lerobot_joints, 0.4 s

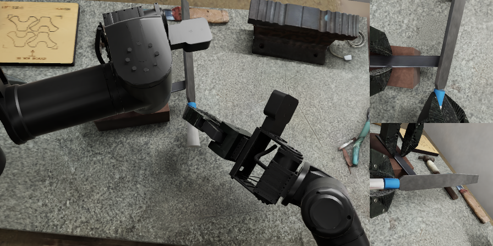R joints 1 -24 18 -116 -86 36 -30, 447 -20 72, 62 58 -53, 5 -71 -70, 19. L joints -67 19 -80 -90 -29 88 -92, 477 83 79, 1 0 -100, -95 -32 -1, 21. Camera 143 1 855, 33 -1 -94, 7 -100 3
{"right_j1.pos": 0.6, "right_j2.pos": -24.5, "right_j3.pos": 18.2, "right_j4.pos": -116.3, "right_j5.pos": -85.8, "right_j6.pos": 36.3, "right_j7.pos": -30.2, "right_grip.pos": 20, "left_j1.pos": -67.0, "left_j2.pos": 18.6, "left_j3.pos": -80.3, "left_j4.pos": -89.6, "left_j5.pos": -28.7, "left_j6.pos": 87.9, "left_j7.pos": -91.7, "left_grip.pos": 23}

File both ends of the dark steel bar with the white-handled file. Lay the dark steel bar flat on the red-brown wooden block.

{"right_j1.pos": 13.0, "right_j2.pos": -29.9, "right_j3.pos": 13.5, "right_j4.pos": -127.1, "right_j5.pos": -85.9, "right_j6.pos": 33.5, "right_j7.pos": -28.3, "right_grip.pos": 0, "left_j1.pos": -66.8, "left_j2.pos": 18.5, "left_j3.pos": -80.3, "left_j4.pos": -89.4, "left_j5.pos": -28.6, "left_j6.pos": 87.7, "left_j7.pos": -91.8, "left_grip.pos": 0}
